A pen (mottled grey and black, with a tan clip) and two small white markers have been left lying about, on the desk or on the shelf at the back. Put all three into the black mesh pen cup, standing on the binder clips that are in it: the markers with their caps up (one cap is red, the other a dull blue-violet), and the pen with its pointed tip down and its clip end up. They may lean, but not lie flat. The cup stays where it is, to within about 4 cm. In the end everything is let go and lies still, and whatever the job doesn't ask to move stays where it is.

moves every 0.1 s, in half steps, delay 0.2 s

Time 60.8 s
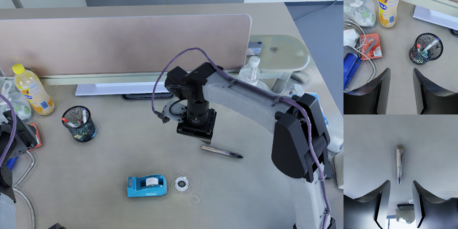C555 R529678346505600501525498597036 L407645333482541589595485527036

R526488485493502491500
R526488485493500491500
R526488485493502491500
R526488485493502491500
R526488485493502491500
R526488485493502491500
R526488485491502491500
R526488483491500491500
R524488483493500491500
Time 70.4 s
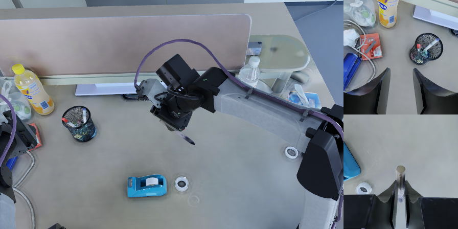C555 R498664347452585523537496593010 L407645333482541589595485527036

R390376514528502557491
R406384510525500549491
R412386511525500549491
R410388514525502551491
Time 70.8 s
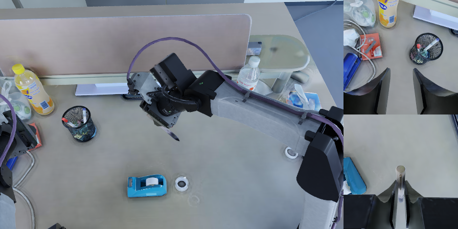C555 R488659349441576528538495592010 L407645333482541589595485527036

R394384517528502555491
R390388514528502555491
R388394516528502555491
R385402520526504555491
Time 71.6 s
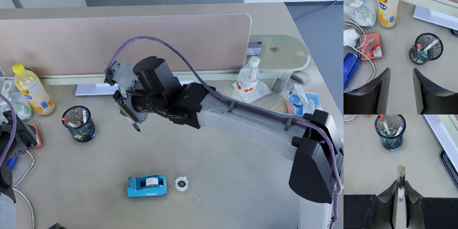C555 R465648351421549538541496591010 L407645333482541589595485527036

R389382520529506562491
R393384518528506559491
R402386517526504557491
R422392512523504549491
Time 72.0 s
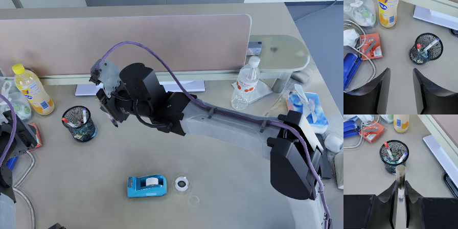C555 R451645353415532542543496590010 L407645333482541589595485527036

R437398509521504545491
R445400506519504542491
R447406504518504540491
R452414501516502538491
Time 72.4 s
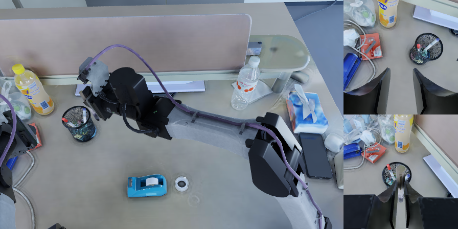C555 R441642355413518545545496589010 L407645333482541589595485527036

R458418497514502534491
R468420497513502532491
R474424495513502528491
R479430494511502527491
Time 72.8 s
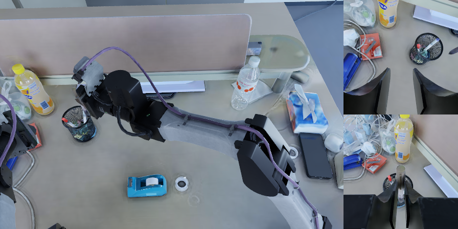C555 R437641356412511546546497589010 L407645333482541589595485527036

R479438494511500525491
R479446494512500523491
R481450494510500521491
R483450492508500521491
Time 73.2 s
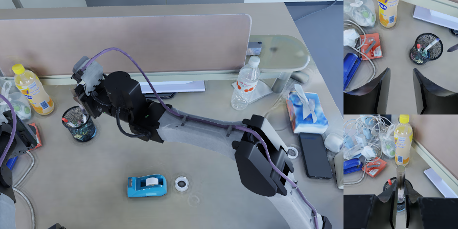C555 R435640357412507547547497588010 L407645333482541589595485527036

R485448490508500519491
R485446490508500519491
R485448490508500519491
R485448490508500519491
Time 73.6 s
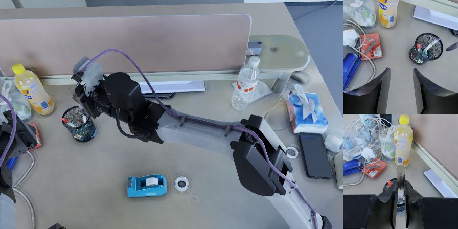C555 R435640357412506547547497588010 L407645333482541589595485527036

R485448490508500519491
R485450490508500519491
R485450490508500517491
R487454493506500517491
R490458495506500515491
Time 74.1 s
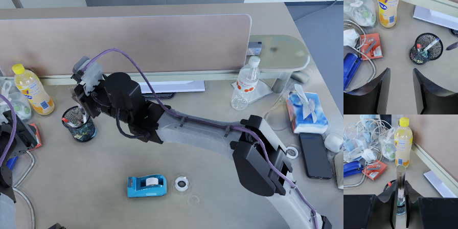C555 R435639357412505547547497588010 L407645333482541589595485527036

R490460497506500515491
R490460497507500513491
R492462497507500513491
R492462497505500513491
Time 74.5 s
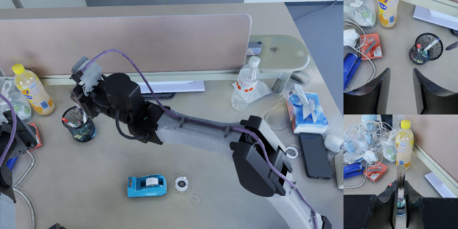C555 R434638356412504547546497589010 L407645333482541589595485527036

R492462497505500513491
R492462497505500513491
R492462497507500513491
R492462497507500513491
R492464497505500513491
R492468497505500511491
R492470497505500511491
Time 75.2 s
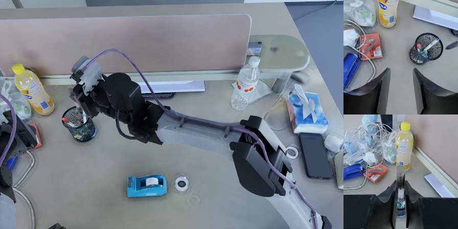C555 R434638356412502547546497588010 L407645333482541589595485527036

R492470497505500509491
R492470497505500509491
R492470497505500509491
R484482500505500509491
R475492503505500509491
R475518503503500508491
R480540502503500506491
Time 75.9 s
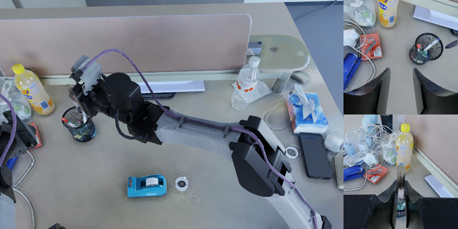C555 R434637356412501547547497588010 L407645333482541589595485527036

R488552499503500506491
R496556498503502506491
R500540496501502506491
R500540496501500506491
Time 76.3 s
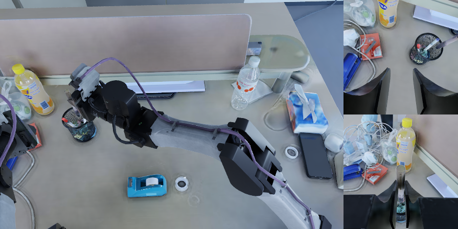C555 R430645357411500546546497589010 L407645333482541589595485527036

R500534496503500506491
R500536496503500506491
R500530496
R500528496
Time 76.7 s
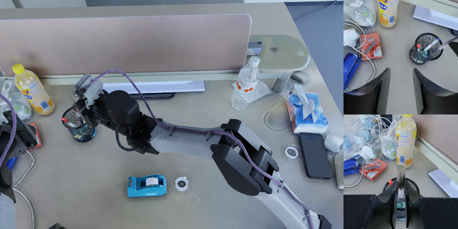C555 R431651357412499547547498588010 L407645333482541589595485527036

R500522496
R500520496
R500524496
R501530494
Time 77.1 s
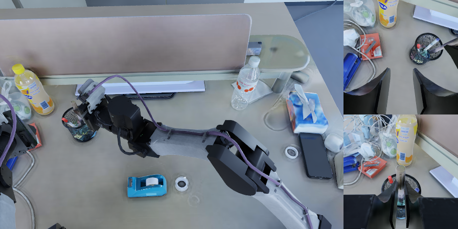C555 R431655357412498547547498588010 L407645333482541589595485527036

R501536494
R502538496
R502540496
R502530496
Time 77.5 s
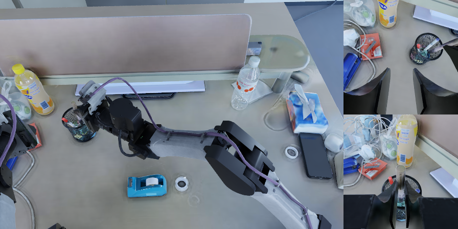C555 R430656357412496547547498588010 L407645333482541589595485527036

R502516496
R502508496
R502508496
R502508496
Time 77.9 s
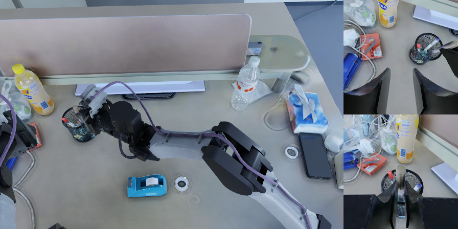C555 R431660357412498547547498588010 L407645333482541589595485527036

R502508496
R502510496
R502510496
R502510496
R502510496
R502510496
R502508498
hold
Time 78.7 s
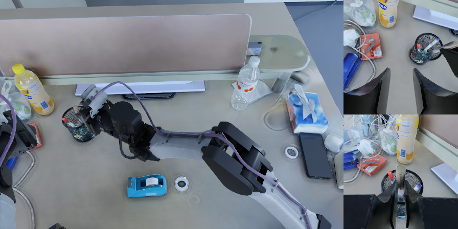C555 R431660357412497547547498588010 L407645333482541589595485527036

hold
hold
hold
hold
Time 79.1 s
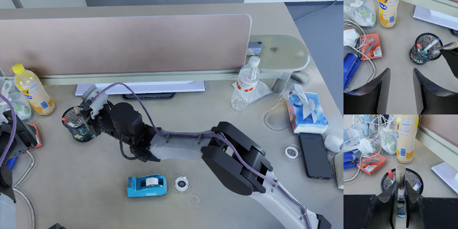C555 R431661357412497547547498588010 L407645333482541589595485527036

hold
R500502498500500500529
R500502498500500500529
R500500498500500500524
hold
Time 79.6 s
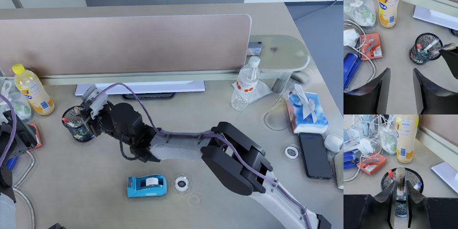C555 R431661357412497547547498588025 L407645333482541589595485527036

hold
hold
hold
hold
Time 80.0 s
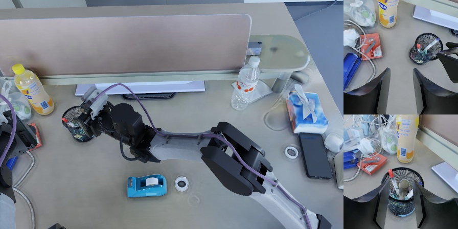C555 R431661356412497547547498588038 L407645333482541589595485527036

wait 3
R517488492
R536474482
R568440465
R590366453505500509500
R564326467510500521533
R528326487515500528533
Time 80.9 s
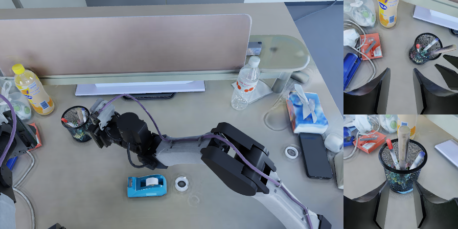C555 R439673352412510547547498588038 L407645333482541589595485527036

R521360490512500523520
R536412482505500511500
R536432482503500506500
R523418488505500509500
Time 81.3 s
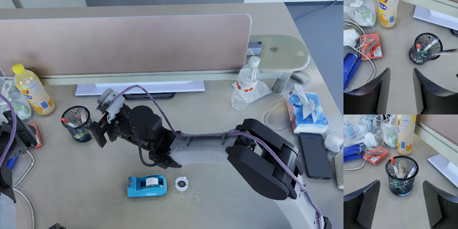C555 R444656350412500547547498588070 L407645333482541589595485527036

R511418495507500511500
R506430497505500511500
R506438497505500509500
R506438497505500509500
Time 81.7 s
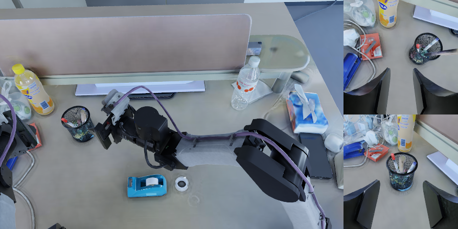C555 R448655348412502547547498588070 L407645333482541589595485527036

R506438497505500509500
R506438497505500509500
R506438497505500509500
R506442499503500508500
R504458498
R502484500
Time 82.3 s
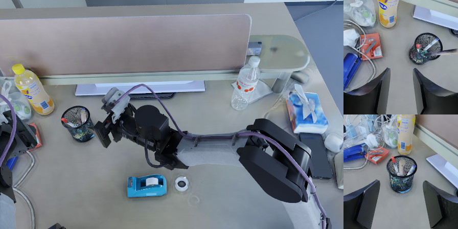C555 R448651347412499547547498588070 L407645333482541589595485527036

hold
R500506502
R500508502
R500506502
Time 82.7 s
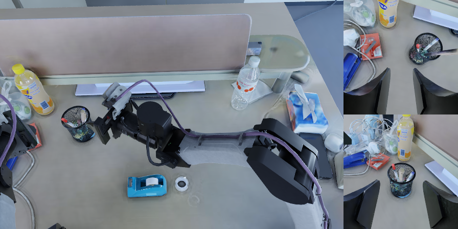C555 R449646347412496547547498588070 L407645333482541589595485527036

R500508502
R500508502
R500508502
R500506502
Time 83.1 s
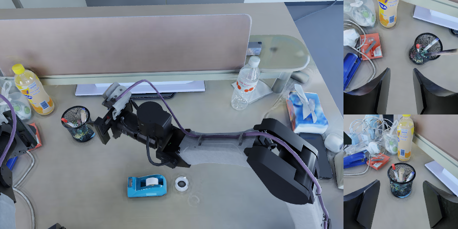C555 R449646347412496547547498588070 L407645333482541589595485527036

R500508502
R500508502
R500506502
R500506502
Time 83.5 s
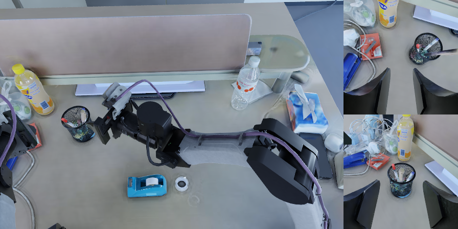C555 R449646347412496547547498588070 L407645333482541589595485527036

R500508502
R500508502
R500508502
R500508502
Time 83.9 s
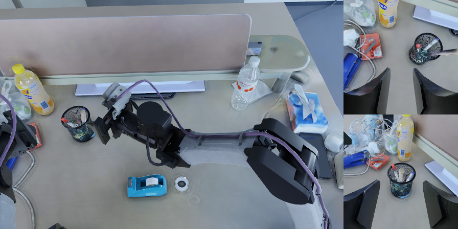C555 R449646347412496547547498588070 L407645333482541589595485527036

R500506502
R500508500
R500506502
R500506502
R500506502
R500506502
R500506502
done
